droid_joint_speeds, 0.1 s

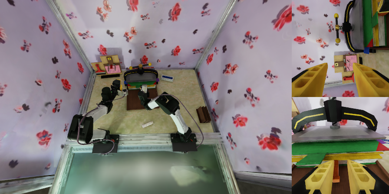R joints 47 131 66 47 44 12, 450 7 70, 97 2 -22, 2 -100 1, 28. L joints -12 76 31 38 9 91, 392 192 226, 92 -36 -12, -12 4 -99, 55. Camera -167 -2 963, 50 -1 -86, -2 -100 0

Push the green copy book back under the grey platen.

[-0.03, 0.17, 0.16, -0.10, -0.03, -0.04, 0.69, 0.00, 0.00, 0.00, 0.00, 0.00, 0.00, 0.39]
